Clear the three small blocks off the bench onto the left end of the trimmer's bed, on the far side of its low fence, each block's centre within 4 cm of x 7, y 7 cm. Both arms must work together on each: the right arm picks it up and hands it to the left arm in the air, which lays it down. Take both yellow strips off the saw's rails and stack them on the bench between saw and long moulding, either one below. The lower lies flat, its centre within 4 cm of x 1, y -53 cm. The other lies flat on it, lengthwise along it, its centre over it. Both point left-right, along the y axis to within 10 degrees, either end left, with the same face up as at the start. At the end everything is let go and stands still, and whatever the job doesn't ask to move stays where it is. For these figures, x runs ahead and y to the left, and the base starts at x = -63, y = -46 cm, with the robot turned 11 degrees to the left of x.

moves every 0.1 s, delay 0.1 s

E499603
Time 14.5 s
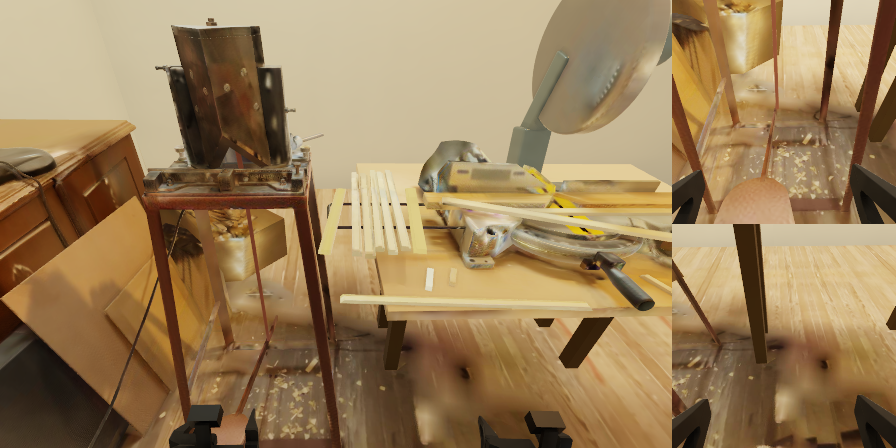C534 R579657326503535594600499497089e571648167 L454656328498533594600501501089e461648169 E500538

R501498500 E500602
R500498500 E500556
R500498500 E500509
R501498500
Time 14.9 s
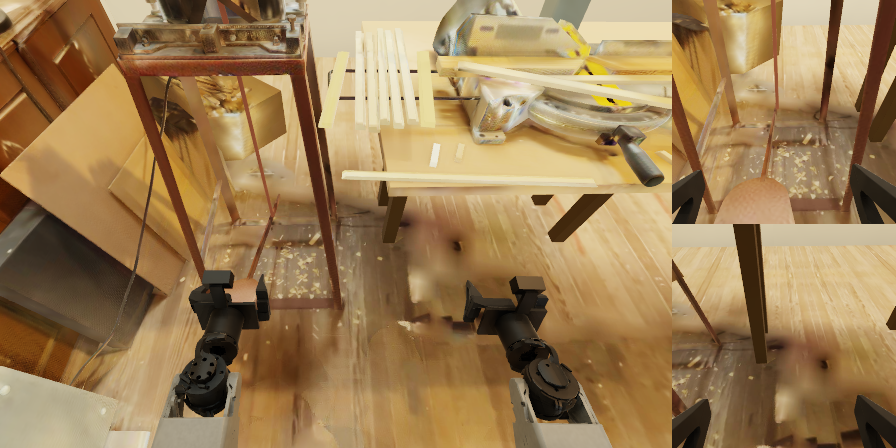C554 R580652324503535594600499498089e572643164 L455651325498533594600501502089e462643166 E500556

R500498500
R500491500e500493500 L500492500e500493500
R501485500e500486500 L500486500e500486500
R500480500e500480500 L500480500e500481500
R500478500e500478500 L500478500e500478500
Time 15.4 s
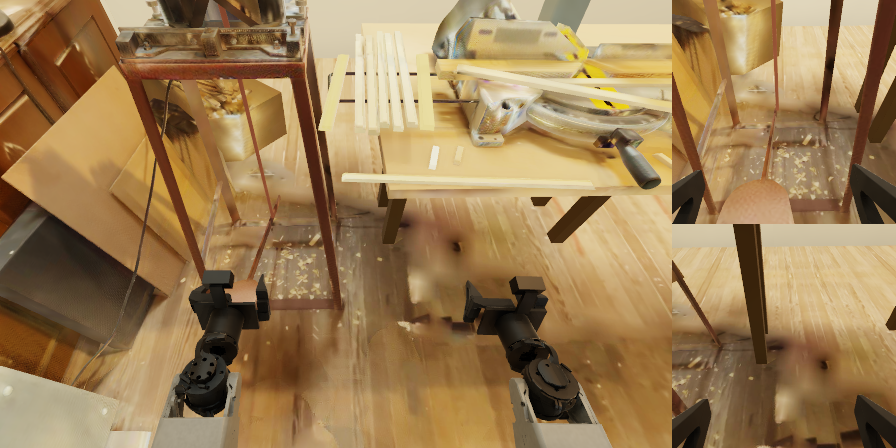C554 R580652324503535594600499498089e572642164 L455650325498533594600501502089e462643166 E500556

R500477500e500478500 L500478500e500478500
R500477500e500478500 L500478500e500478500
R500477500e500478500 L500478500e500478500
R501477500e500477500 L500478500e500478500
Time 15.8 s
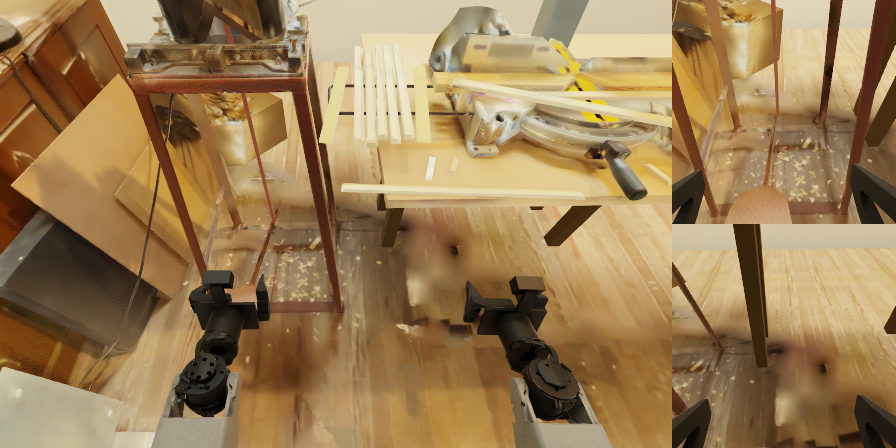C554 R581648326502535594600499498089e574638166 L456647326497533594600501502089e465639167 E500556

R500477500e500477500 L500478500e501478500
R500477500e500477500 L500477500e500478500
R500477500e500478500 L500477500e500478500
R500477500e500478500 L500478500e500478500
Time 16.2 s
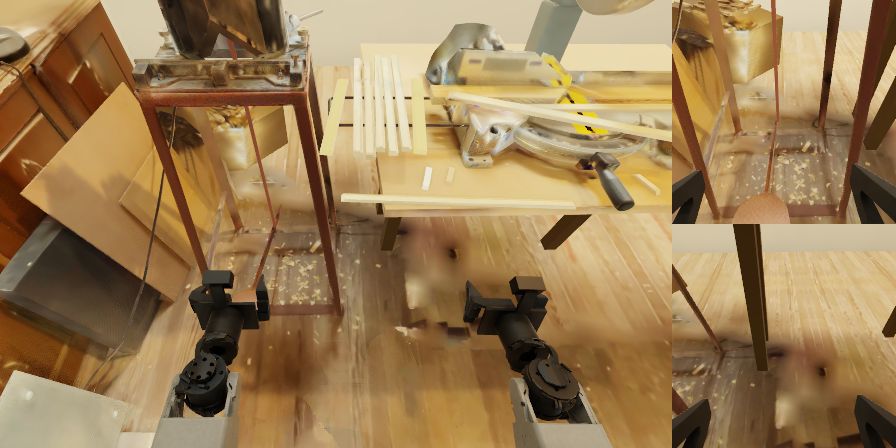C554 R580651324503535594600499497089e571642165 L455650326499533594600501501089e462642166 E500556

R500477500e500478500 L500478500e500478500
R500477500e500477500 L500478500e500478500
R501477500e500477500 L500478500e500478500
R501477500e500477500 L500478500e500478500
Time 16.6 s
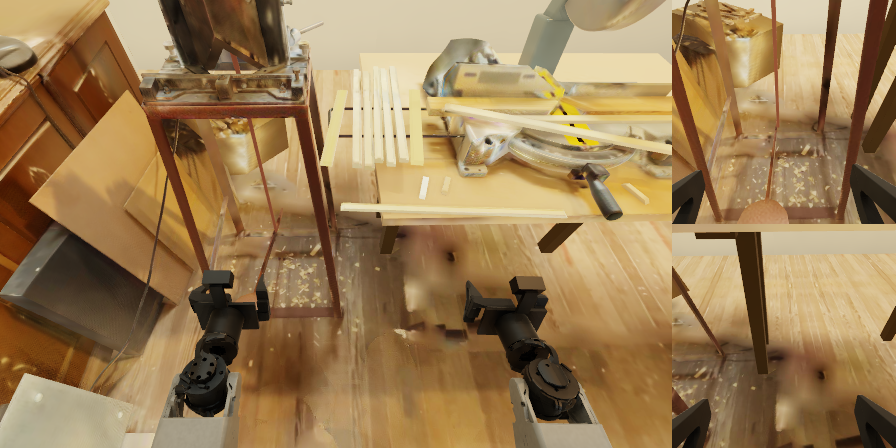C555 R580650322503535594600499498089e572641162 L455649323498533594600501501089e462641164 E500556

R500478500e500477500 L500477500e500478500
R500477500e500477500 L500477501e500478501
R500477500e500478500 L500478500e500478500
R500478500e500478500 L500478500e500478500
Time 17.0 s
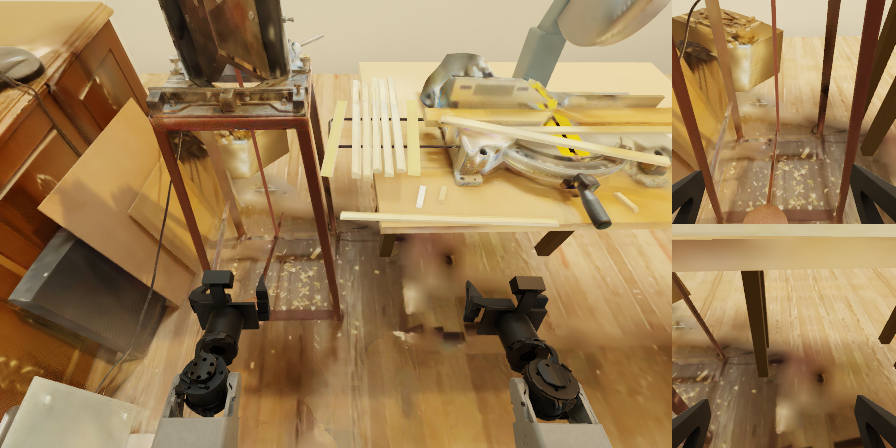C554 R579652323504535594600499496089e568642164 L453651326499533594600501500089e459643167 E500556

R500478500e500478500 L500478500e500478500
R500477500e500477500 L500477500e500478500
R500478500e500477500 L500477500e500477500
R500478500e500477500 L500478500e500478500
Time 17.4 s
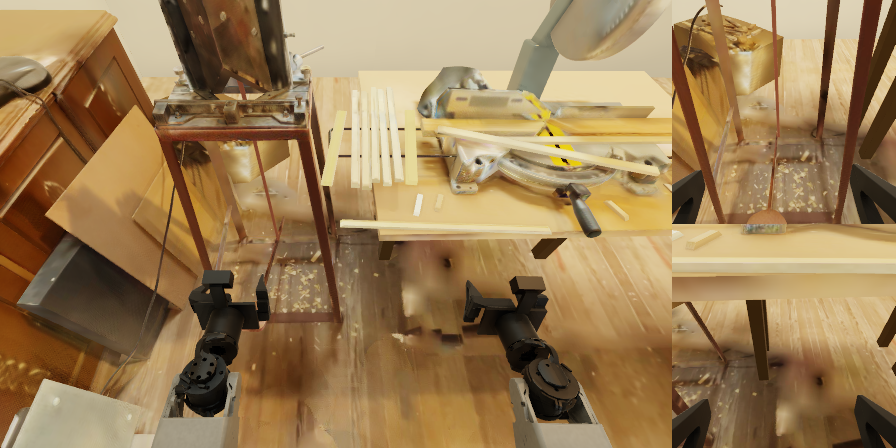C553 R581648326503535594600499498089e573639167 L456647328498533594600501502089e463639168 E500556

R500478500e500478500 L500478500e500478500
R500478500e500478500 L500478500e500478500
R500478500e500478500 L500478500e500478500
R500478500e500477500 L500477500e500478500
